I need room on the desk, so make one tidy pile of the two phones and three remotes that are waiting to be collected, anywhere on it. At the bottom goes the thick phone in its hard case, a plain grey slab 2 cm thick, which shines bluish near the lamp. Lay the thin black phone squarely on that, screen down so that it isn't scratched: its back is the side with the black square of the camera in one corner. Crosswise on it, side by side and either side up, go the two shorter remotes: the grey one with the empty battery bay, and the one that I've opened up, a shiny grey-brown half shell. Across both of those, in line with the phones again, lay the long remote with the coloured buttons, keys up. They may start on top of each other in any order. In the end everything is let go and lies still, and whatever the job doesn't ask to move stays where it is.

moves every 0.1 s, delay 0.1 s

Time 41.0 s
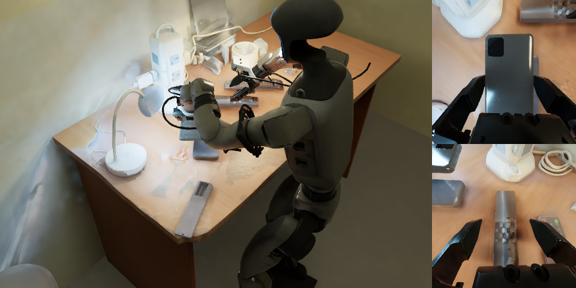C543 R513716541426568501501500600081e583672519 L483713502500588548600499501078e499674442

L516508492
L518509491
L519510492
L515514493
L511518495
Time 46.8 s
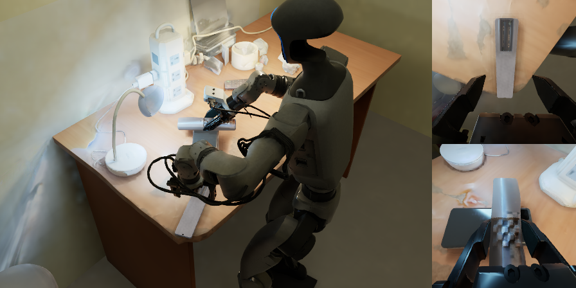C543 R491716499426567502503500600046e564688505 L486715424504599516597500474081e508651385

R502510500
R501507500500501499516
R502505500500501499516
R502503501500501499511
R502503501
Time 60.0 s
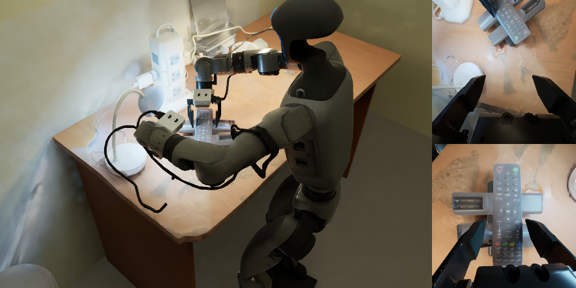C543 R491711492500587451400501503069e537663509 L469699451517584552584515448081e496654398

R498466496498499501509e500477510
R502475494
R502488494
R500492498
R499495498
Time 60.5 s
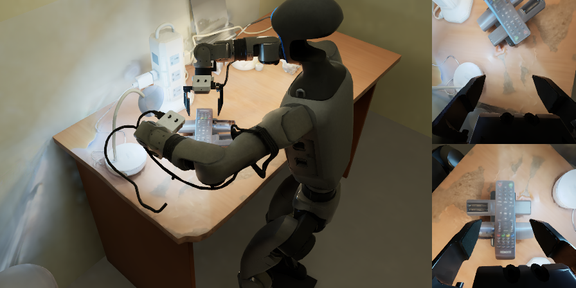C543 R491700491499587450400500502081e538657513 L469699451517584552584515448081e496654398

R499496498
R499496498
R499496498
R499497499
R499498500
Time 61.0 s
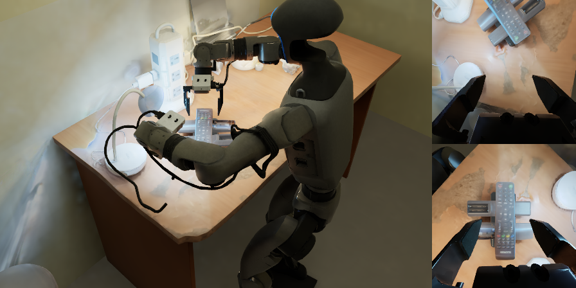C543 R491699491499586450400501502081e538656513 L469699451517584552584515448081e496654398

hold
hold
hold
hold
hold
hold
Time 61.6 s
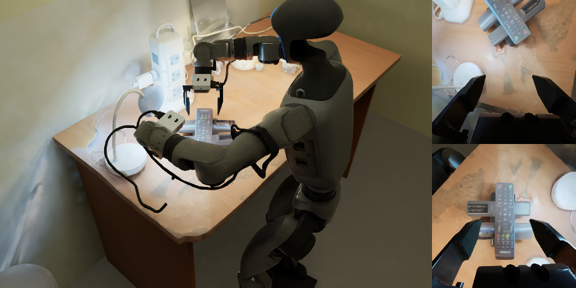C543 R490699491499586449400500502081e538656513 L469699451517584552584515448081e496654398

hold
hold
hold
hold
hold
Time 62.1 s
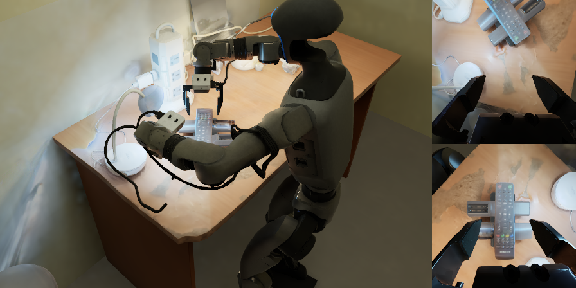C543 R490699491499586449400500502081e538656513 L469699451517584552584515448081e496654398

hold
hold
hold
hold
hold
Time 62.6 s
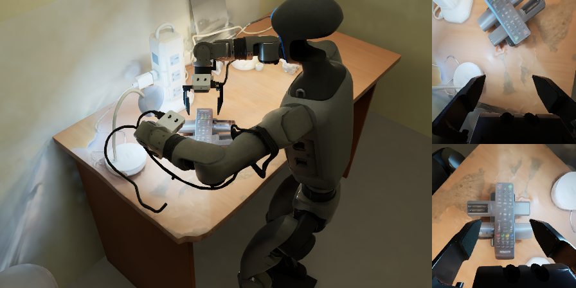C543 R490699491499586449400500502081e538656513 L469699451517584552584515448081e496654398

done
